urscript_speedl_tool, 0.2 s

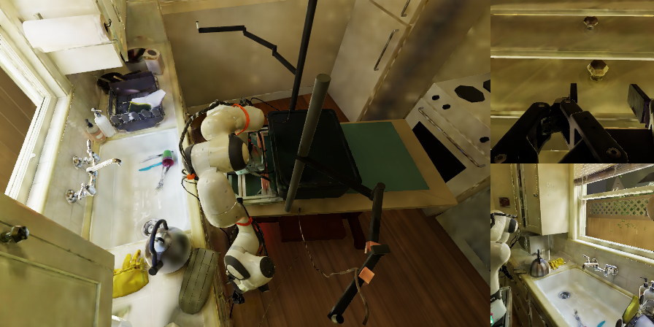R -70 1168 139, -43 90 -10, 26 2 -97, 55. Camera 1273, 0 81 58, 100 0 0

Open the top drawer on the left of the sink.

speedl(in_tool([-0.008, -0.001, 0.151, 0.03, 0.02, 0.00]), a=5)
rq_move(96)
